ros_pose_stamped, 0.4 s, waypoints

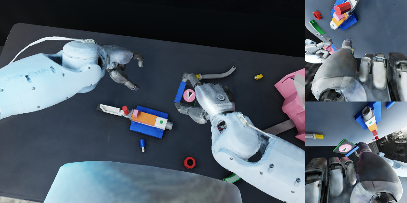R 458 -95 117, 36 46 -81, -93 29 -24, 61, tips -61 -57 201, -60 -131 202, -27 -76 98, -7 -80 92, 11 -87 83. L 519 56 94, -18 -32 -93, 98 -5 -17, 73, tips -58 56 200, -59 141 200, -22 76 100, -3 78 94, 16 85 83. Camera 201 -15 773, 33 2 -94, 5 -100 0
right_pose: {position: {x: 0.4578, y: -0.0946, z: 0.1173}, orientation: {x: -0.591, y: 0.746, z: 0.075, w: 0.297}}
right_gripper: {position: 0.0614}
right_thumb: {thumb_x: -0.0606, thumb_y: -0.0573, thumb_z: 0.2006}
right_index: {index_x: -0.0597, index_y: -0.1305, index_z: 0.2015}
right_middle: {middle_x: -0.0273, middle_y: -0.0756, middle_z: 0.0981}
right_ring: {ring_x: -0.0071, ring_y: -0.0798, ring_z: 0.0923}
right_little: {little_x: 0.0106, little_y: -0.0874, little_z: 0.0834}
left_pose: {position: {x: 0.5193, y: 0.0562, z: 0.0939}, orientation: {x: 0.701, y: 0.688, z: -0.178, w: 0.054}}
left_gripper: {position: 0.0731}
left_thumb: {thumb_x: -0.0580, thumb_y: 0.0558, thumb_z: 0.1997}
left_index: {index_x: -0.0588, index_y: 0.1414, index_z: 0.1999}
left_middle: {middle_x: -0.0221, middle_y: 0.0758, middle_z: 0.0996}
left_ring: {ring_x: -0.0027, ring_y: 0.0778, ring_z: 0.0945}
left_little: {little_x: 0.0158, little_y: 0.0847, little_z: 0.0834}

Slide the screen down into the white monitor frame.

right_pose: {position: {x: 0.4203, y: -0.1392, z: 0.1542}, orientation: {x: -0.580, y: 0.720, z: 0.057, w: 0.377}}
right_gripper: {position: 0.0192}
left_pose: {position: {x: 0.4832, y: -0.0057, z: 0.1233}, orientation: {x: 0.532, y: 0.770, z: -0.346, w: 0.059}}
left_gripper: {position: 0.0453}
left_thumb: {thumb_x: -0.0518, thumb_y: 0.0694, thumb_z: 0.1989}
left_index: {index_x: -0.0521, index_y: 0.1270, index_z: 0.1996}
